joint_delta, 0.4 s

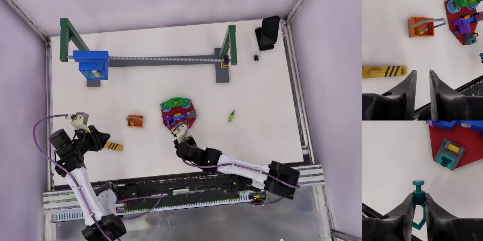R joints 65 83 46 -15 17 30, 175 -2 87, 52 43 -74, 52 -85 -13, 17. L joints 26 60 50 -50 45 13, 239 292 185, 62 -49 -61, -19 -85 48, 17. Camera 40 21 1391, 19 -3 -98, -10 -99 1

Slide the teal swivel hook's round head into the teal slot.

R472554596399601692483 L500500500500500500501
